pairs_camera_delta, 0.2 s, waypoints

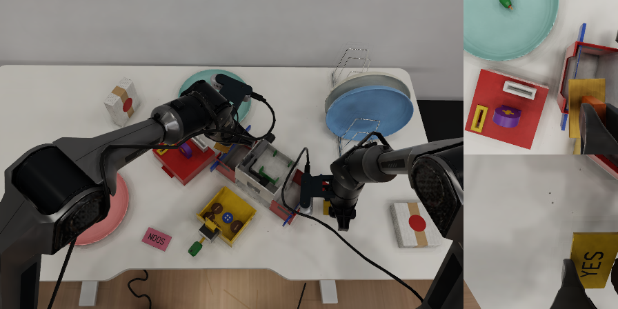R 243 120 838, 15 45 88, 12 -89 43, 35. L -13 -43 796, 12 17 98, 89 41 -18, 10. Camera 854, 2 -44 -90

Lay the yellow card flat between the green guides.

R: position x=+2 y=+2 z=-3 rotation rx=-0.8 ry=+0.6 rz=+0.6 grip=-6 | L: position x=+0 y=+0 z=+0 grip=-10
